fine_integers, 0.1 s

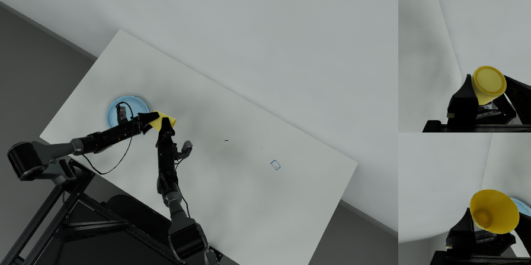R 334 66 195, 78 59 -22, -32 8 -94, 71. L 340 111 197, 83 -53 -17, 14 -10 99, 60. Camera 129 -204 1347, 21 13 -97, 52 -86 0
33426,6612,19524,-15085,10061,-4750,7080,34020,11076,19681,15817,8610,7403,5963

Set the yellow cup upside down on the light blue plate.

33320,6682,19252,-13765,10227,-3861,6002,33816,10945,19967,17124,8271,8113,4838
